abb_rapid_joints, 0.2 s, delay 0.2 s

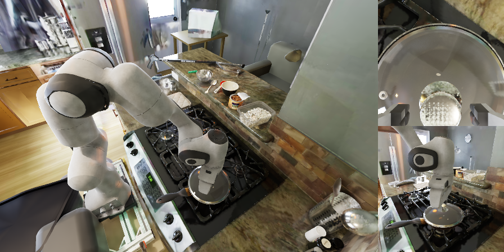R joints -19 5 -10 -145 2 149 68, 399 -227 145, -1 1 -100, -81 -58 0, 61. Camera 109 -512 872, 38 60 -71, 85 -53 0
MoveAbsJ [-19.3,5.2,-10.2,-144.9,2.0,149.2,68.3], vmax, fine, tool0;
g_MoveTo 60.5;

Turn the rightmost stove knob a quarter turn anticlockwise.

MoveAbsJ [-20.8,-5.1,-13.3,-148.5,5.0,143.9,77.4], vmax, fine, tool0;
g_MoveTo 61.4;
